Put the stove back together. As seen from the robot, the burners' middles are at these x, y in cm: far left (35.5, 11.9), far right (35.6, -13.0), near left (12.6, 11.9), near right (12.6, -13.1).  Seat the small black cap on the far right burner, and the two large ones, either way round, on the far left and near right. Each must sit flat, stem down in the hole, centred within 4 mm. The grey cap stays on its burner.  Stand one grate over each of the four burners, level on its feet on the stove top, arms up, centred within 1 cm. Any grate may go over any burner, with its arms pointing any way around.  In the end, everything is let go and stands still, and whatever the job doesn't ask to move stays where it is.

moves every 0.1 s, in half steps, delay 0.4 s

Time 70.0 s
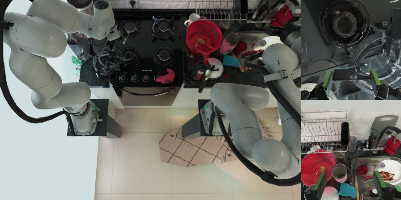C574 R650699406499555584600501500091e605667246 L442774421500600499476499403074e402632344

L679530547500418500490
L680538549500418500490
L681544549502420500490
L657544547502430500490
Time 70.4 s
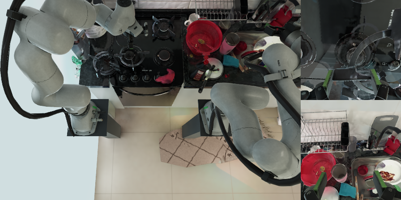C574 R650699406499555584600501500091e605667246 L469772424500600500516500401074e408636352

L633544544502438500490
L590556538502460500490
L558568535504476500490
L531568531504488498490
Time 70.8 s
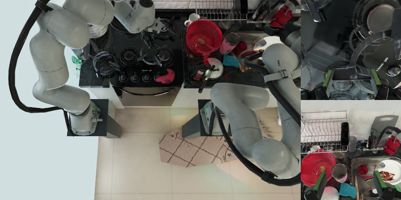C574 R650699406499555584600501500091e605667246 L494778427500600499553499415074e419647363

L521562526506494497490
L518546524506496495490
L520532522507498493490
L524512520507500493490
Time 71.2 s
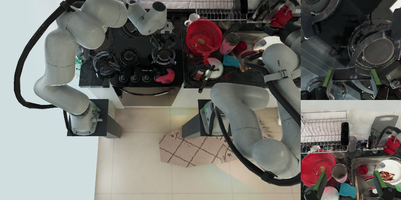C574 R650699406499555584600501500091e605667246 L507788429498600497569499428074e429657370

L524496520509500493490
L520490518509500493490
L518488516507500493490
L518488516507498493490
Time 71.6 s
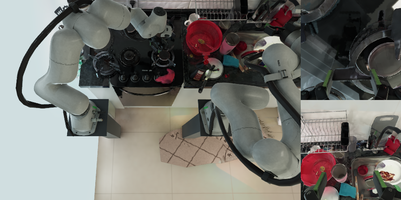C574 R650699406499555584600501500091e605667246 L506798429497600496571499429074e431664373

L518488516507498493490
L515488513505500493490
L511490507
L504494504
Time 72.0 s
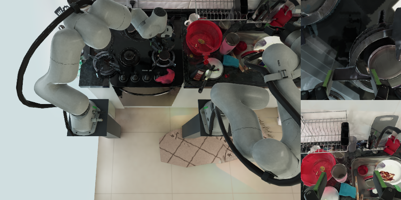C574 R650699406499555584600501500091e605667246 L507798430497600497570500429074e432664374

L500494500
L498496498
L498496498
L498496498
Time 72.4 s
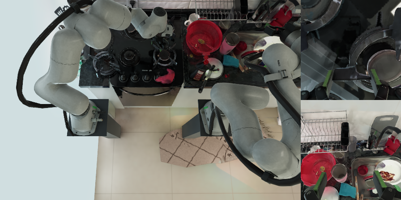C574 R650699406499555584600501500091e605667246 L509798432500600499571499429074e432664374

L498496498
L498496498
L498496498
L498496498
L498500500
L498504500
L498508500
L498510502
L498514502
L498516502
L500516500
L500516500
L500516500
L500516500
L500516500
L500514502
L502510504
L502506504
L505500506
L505498506
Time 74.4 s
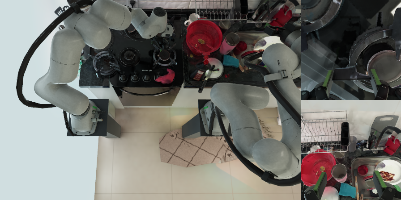C574 R650699406499555584600501500091e605667246 L509798432500600499571499429074e432665374

L502498504
hold
hold
hold
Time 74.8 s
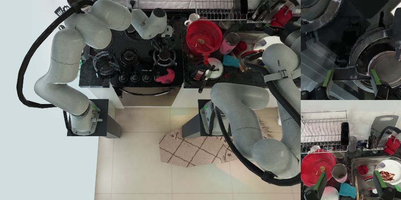C574 R650699406499555584600501500091e605667246 L509799432500600499571499429074e432666374

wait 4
L500498500
L500496500
L500496500500500500517
L498496498500500500517
L498498498500500500517
L498498496500500500511
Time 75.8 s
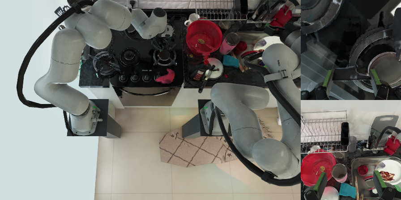C574 R650699406499555584600501500091e605667246 L509799432500600499570499429074e432666374

L495502494
L493504493
L493504493
L493504493
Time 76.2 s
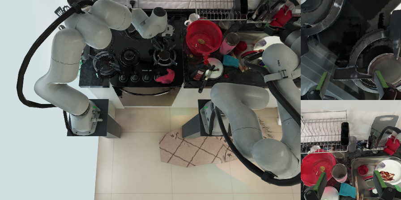C574 R650699406499555584600501500091e605667246 L510799433501600500570499429090e432666374

L493504493
L493502493
L493502495
L496500496
L496474498
L498448500
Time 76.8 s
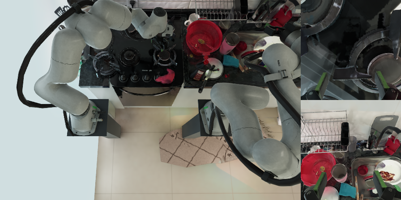C574 R650699406499555584600501500091e605667246 L510799433501600500570499429091e433666374

L477420490500496500500
L456400476498492500500
L407408449496484502500
L368424426496478502500
